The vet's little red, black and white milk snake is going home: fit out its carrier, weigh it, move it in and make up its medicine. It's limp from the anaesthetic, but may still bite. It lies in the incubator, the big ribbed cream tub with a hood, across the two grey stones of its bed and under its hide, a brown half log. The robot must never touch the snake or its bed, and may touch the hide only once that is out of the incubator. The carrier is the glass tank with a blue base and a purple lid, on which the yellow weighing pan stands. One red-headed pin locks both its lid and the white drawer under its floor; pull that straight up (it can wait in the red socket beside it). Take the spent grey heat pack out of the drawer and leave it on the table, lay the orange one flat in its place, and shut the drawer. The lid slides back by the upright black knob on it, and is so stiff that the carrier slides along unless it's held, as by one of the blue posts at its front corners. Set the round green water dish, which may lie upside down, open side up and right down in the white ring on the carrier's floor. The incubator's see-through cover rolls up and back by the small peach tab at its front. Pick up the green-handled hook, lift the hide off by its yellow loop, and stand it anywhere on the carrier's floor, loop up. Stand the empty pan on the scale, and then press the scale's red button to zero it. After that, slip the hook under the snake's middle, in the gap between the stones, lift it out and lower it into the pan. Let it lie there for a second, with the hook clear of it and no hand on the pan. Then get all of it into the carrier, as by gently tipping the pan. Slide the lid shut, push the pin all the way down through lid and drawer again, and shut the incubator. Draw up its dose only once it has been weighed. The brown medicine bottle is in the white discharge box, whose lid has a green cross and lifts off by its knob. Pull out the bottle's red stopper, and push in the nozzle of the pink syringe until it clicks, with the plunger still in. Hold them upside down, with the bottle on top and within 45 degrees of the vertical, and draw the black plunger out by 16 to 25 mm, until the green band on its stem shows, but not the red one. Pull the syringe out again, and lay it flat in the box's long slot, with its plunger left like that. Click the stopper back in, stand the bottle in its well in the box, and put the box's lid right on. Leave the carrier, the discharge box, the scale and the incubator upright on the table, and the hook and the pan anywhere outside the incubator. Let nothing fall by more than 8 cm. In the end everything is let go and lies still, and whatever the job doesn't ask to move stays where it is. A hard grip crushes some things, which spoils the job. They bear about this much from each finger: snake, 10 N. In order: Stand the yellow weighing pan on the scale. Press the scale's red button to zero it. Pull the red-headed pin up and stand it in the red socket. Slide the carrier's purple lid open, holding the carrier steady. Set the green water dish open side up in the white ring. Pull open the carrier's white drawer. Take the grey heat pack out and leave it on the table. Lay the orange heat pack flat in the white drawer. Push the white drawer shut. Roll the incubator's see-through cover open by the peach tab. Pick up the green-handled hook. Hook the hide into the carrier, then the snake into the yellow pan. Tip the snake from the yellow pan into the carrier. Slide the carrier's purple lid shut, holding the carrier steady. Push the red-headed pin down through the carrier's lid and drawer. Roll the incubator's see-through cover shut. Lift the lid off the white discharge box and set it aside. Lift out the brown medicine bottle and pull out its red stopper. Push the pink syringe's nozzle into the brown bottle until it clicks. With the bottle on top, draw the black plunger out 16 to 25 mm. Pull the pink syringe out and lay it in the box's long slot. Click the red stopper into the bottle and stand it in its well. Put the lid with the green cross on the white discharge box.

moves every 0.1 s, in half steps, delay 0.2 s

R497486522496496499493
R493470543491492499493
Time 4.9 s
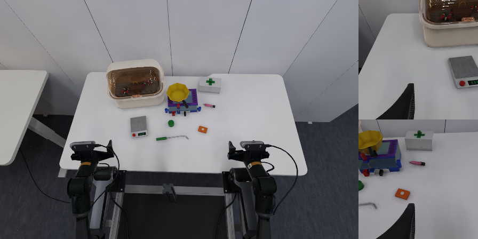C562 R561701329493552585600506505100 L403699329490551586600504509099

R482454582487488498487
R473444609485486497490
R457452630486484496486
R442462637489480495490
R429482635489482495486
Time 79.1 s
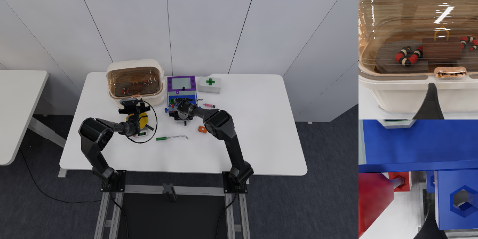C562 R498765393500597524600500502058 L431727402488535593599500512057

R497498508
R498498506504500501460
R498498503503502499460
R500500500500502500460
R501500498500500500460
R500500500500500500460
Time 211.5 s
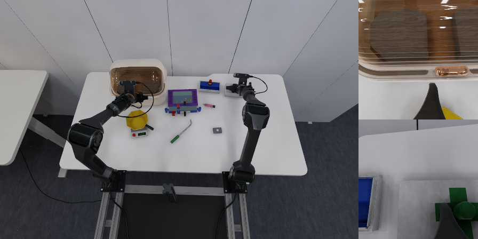C562 R585755443509576564599500487036 L431724407498576565600500503056

R496480485500498500500
R491462470502494501500
R479448470506484502500
R467438481512476501500
R453444498514464500500
R458458506512468501500
R443460513513456502500
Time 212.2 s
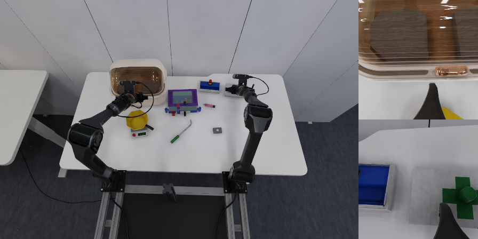C562 R581750438501575566600501497036 L431724407498576565600500503056

R423470521516444506500
R405472535523430506500
R384486548526428508500
R372506547523428508500
R385516536516442508500
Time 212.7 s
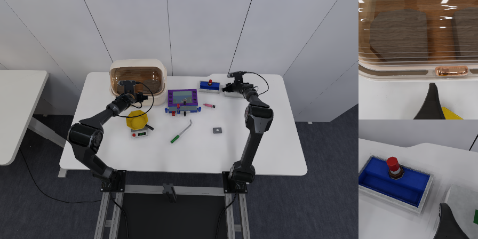C562 R569744442478568570595501530036 L431724407498576565600500503056

R399516526514454507500
R425506515510470507500
R447498511508480506500
R467492507504488505500
R476488503504492505500
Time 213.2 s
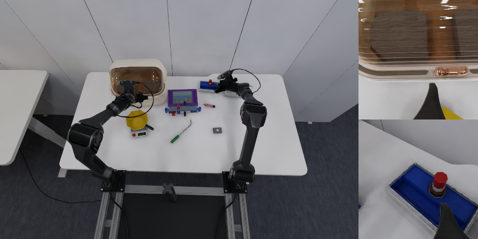C562 R552750449454561565581499558036 L431724407498576565600500503056

R480488501504492505500
R481490499502492504500
R481490499502494504500
R483490501502494504500
R484490502502496504500
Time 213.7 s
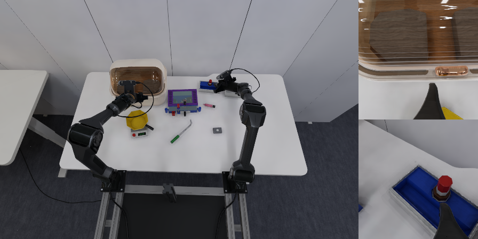C562 R551749449453560565580499559036 L431724407498576565600500503056

R487492501
R493496500
hold
hold
hold
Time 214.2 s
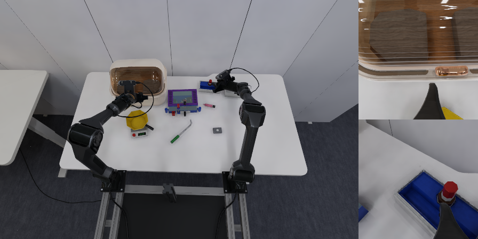C562 R549748449451559564579500561036 L431724407498576565600500503056

hold
R487514516
R476528532
R469536539
R473536537
R483530529
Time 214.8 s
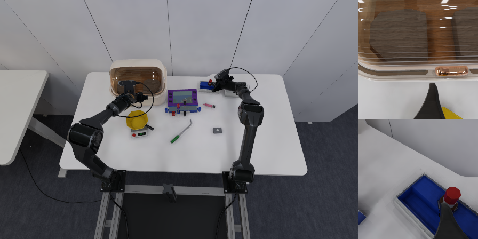C562 R546750452450558564579500562036 L431724407498576565600500503056

R491522525
R499512516
R503506509
R507502507
R508502506
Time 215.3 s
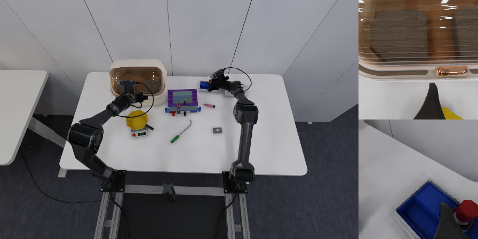C562 R542755457449558564578501562036 L431724407498576565600500503056

R507502504
R507502504
R507502504499500497464
R503502502499500497464
R502500501500500500478
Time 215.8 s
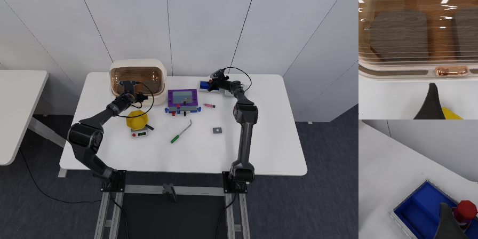C562 R542755457450558564579500561022 L431724407498576565600500503056

R501500498500500500484
R501500498500500500484
R501502498500500500484
R501486498 L527492496505510496500
R501470498 L552484491509520494500
R501456498 L593468480517536489500
R500442500 L619456473522546486500
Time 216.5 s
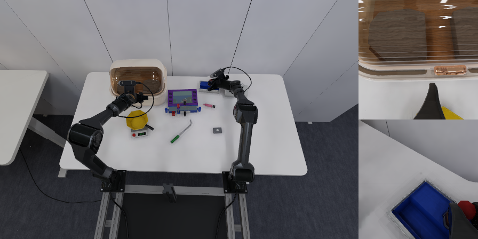C562 R543755458451559564579499561017 L432724407500576565600500501056

R496428495 L636442461526552483500
R493420493 L641434454529554481500
R483414479503498502490 L637426442532554481495
R471416464499498504490 L631420436535554480495
R457408438498498506490 L624414426539550478500
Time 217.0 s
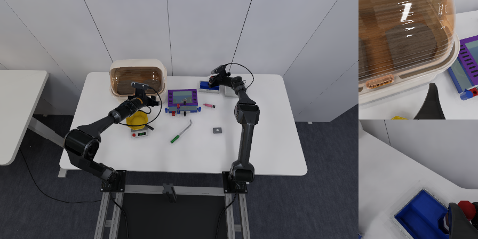C562 R543744457452559565580499560017 L459713398532563571593492465054

R448396422498498506490 L615408421540550476500
R445388406498498506490 L604402413543546476500
R447382400500500507490 L594398406545542475500
R451384393501502506490 L578396405547538473500
R454390388501502506490 L563396405547534473500
